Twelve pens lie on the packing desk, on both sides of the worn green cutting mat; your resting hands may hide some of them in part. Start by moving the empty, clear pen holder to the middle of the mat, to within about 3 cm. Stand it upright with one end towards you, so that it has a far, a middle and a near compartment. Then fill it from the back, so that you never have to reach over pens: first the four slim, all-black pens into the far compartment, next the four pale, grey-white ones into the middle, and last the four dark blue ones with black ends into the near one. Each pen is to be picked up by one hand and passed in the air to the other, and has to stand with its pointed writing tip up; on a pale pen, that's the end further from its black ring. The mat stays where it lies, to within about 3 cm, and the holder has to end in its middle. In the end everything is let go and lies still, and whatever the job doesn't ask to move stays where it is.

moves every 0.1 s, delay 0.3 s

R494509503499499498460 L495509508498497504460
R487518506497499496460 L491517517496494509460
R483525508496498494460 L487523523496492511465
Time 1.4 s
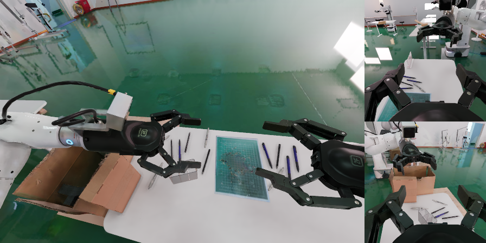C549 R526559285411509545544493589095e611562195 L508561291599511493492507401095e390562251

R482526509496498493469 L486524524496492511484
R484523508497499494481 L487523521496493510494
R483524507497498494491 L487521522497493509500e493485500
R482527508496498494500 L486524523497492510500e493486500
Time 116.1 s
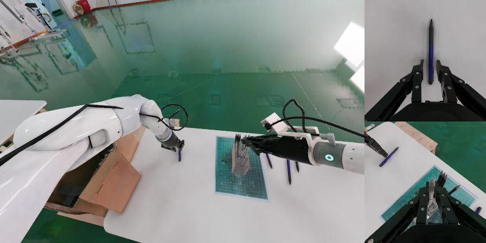C549 R548631331457566562583502556010e609540223 L473671348509597523599490502024e440546284

R500514499 L503503499500499499491
R501513501 L503502500500500500491
R501514498 L500502500500500500478
R500507499 L501501499499500500482
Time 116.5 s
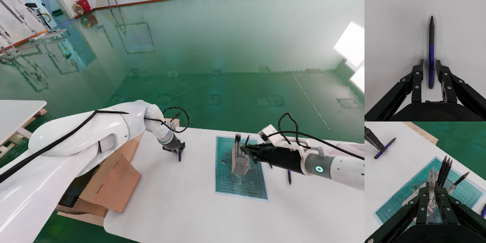C549 R548641330457566562583502555010e607549222 L474675347509597522599490502023e443549283

R500502500501500501514 L501501499499500500491
R501501501501500501513 L501501499500499500491
R503497497500501501511 L502496498500500499491
R505492494 L501492498
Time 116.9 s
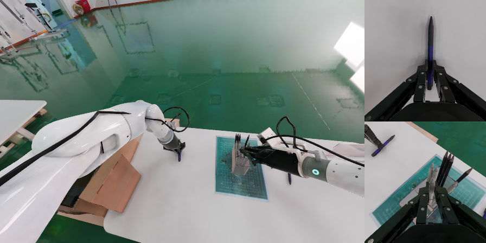C549 R548645330457565562583502555011e606552221 L474675348509597522599490502010e444550283

R510484491500500500500 L498483501500501498491
R514478488499500501500 L497477502501502497491
R511478488499500502510 L500478504503504492491
R507480489499500503510 L505482505505508487491
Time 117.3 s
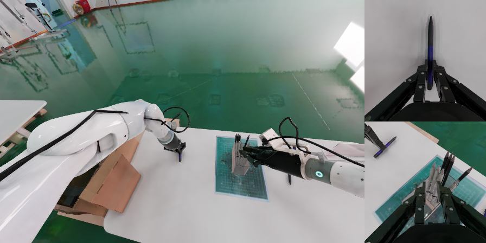C549 R549643328456565562583504555022e608551219 L475673347511597522599489501010e441549283

R501482491498500504507 L508486505507508485491
R498482494498500504500 L511489502507506485491
R494483496498500504500 L517491498508507485491
R493486497497501504500 L519491498510507485491e465525475
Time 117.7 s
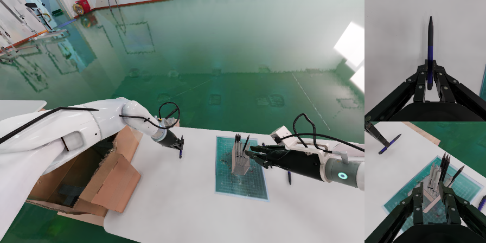C549 R552634323454565561583507556031e612546215 L479665348526593525596476490010e426546281

R491487498497501505500 L523492494511506486491e470528473
R489488499498500505500 L524492493511505486491
R487489500497500505500 L528490490512506487491
R486489502497500505500 L528489489512504488491
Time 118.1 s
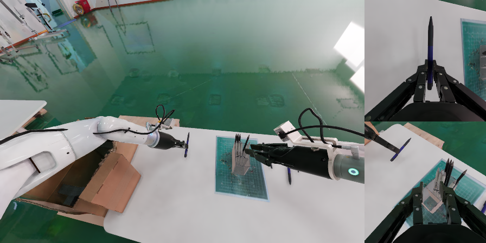C549 R549628321450564558582514555032e613543215 L488661347549581533587458473009e410554273

R491494502499500503500 L517494492506502493491
R492496502498501503500 L515493492507502494491
R488494502497501504500 L524486491512504492491
R490494502499500503500 L520493486508502493491
